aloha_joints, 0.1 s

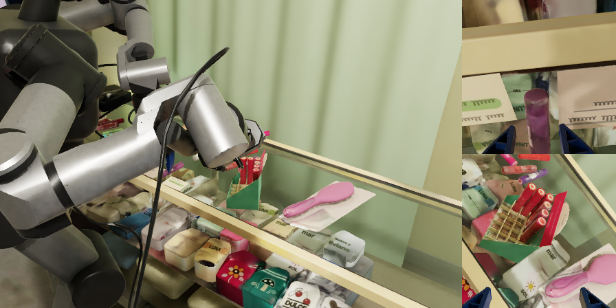R joints 41 -61 -58 -118 56 -72 1, 275 -366 219, 55 58 -60, 83 -33 44, 60. L joints -107 27 -96 -115 -98 -69 -38, 258 -22 33, 14 4 -99, -27 96 0, 30. Camera -156 -1016 648, 47 74 -48, 84 -54 -1
[-1.875, 0.477, -1.674, -2.000, -1.714, -1.199, -0.668, 0.29, 0.721, -1.062, -1.019, -2.066, 0.984, -1.259, 0.009, 0.59]

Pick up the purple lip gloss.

[-1.872, 0.470, -1.684, -1.993, -1.719, -1.191, -0.674, 0.29, 0.716, -1.142, -0.991, -2.010, 0.941, -1.275, -0.161, 0.58]
